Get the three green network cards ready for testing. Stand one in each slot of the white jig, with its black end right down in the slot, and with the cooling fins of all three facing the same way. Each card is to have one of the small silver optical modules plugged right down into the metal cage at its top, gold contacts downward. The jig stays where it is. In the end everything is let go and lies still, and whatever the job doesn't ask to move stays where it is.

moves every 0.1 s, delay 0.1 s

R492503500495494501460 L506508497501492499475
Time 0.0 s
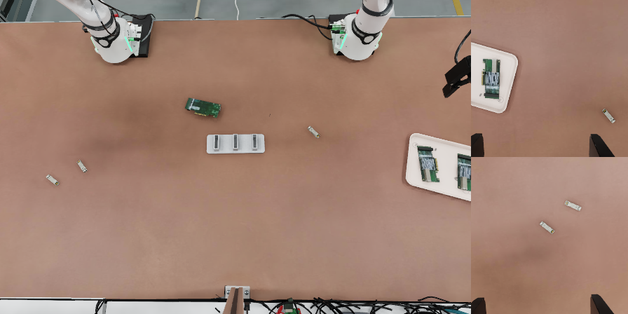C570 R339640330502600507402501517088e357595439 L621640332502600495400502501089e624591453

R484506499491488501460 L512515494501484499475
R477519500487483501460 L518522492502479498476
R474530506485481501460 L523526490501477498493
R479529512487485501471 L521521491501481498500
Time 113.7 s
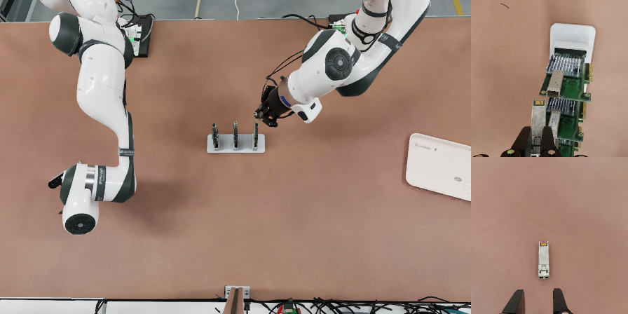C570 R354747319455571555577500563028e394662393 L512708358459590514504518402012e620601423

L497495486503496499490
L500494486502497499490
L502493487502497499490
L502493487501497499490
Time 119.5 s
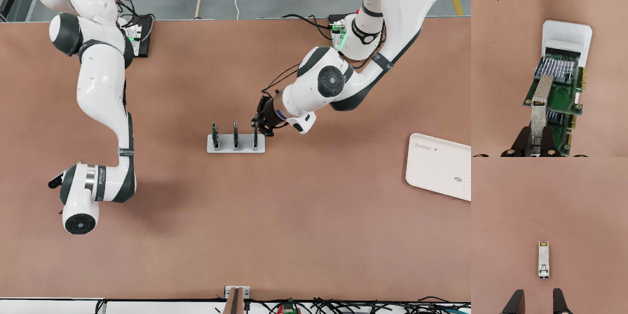C570 R354747319455571555577500563028e394662393 L509716354458589515508520402012e619607415

L500500502
L501500503
L502500502
L501499502
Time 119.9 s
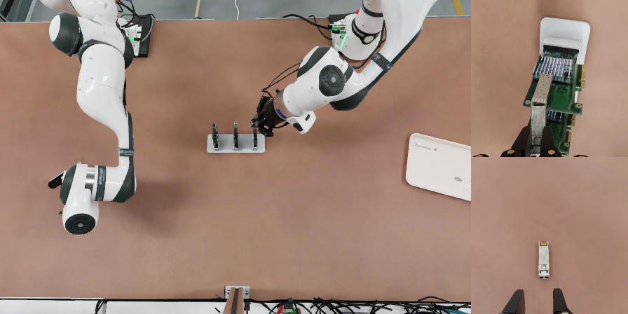C570 R354747319455571555577500563028e394662393 L509716354456589514507519402012e620607415

L501499502
L500499502
L499499502
L499499501
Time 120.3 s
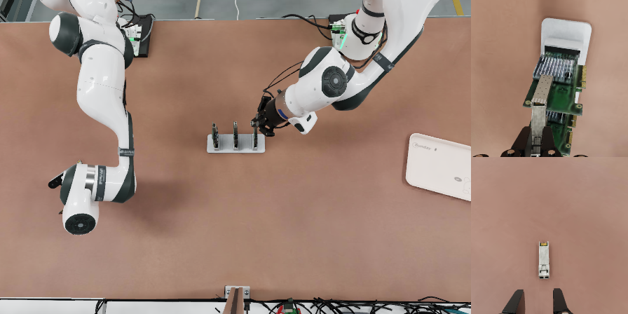C570 R354747319455571555577500563028e394662393 L509716354456588515507520402012e621607415

hold
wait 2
R496503506 L502498500498501502490
R491507513 L505498501495502505490
R486511519 L507499502494502506490
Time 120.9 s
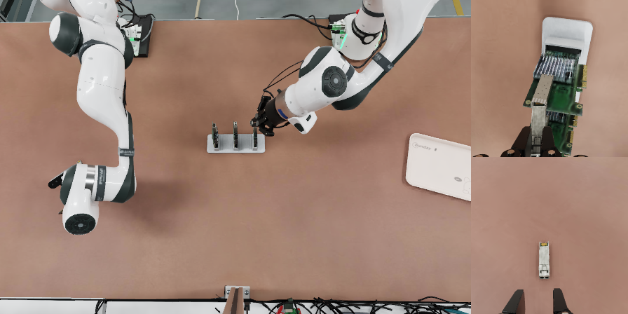C570 R353747319455571555577500563028e394662393 L509716355454588514506519402012e621607415

R483513524 L509501503494502506490
R484519530 L509502503495502505490
R487522531 L508502503495502504490
R491523531500500499500 L506501502496501503490
